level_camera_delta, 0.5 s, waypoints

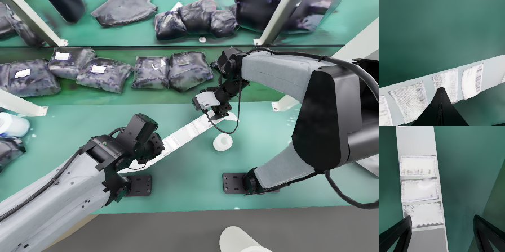R 75 511 221, -45 87 -20, -46 -3 89, 77. L -103 534 80, 30 94 17, 82 -35 46, 0. Camera 549, 2 95 30, 100 -2 0

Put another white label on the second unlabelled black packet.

R512502488505487501501 L493512492497500505500
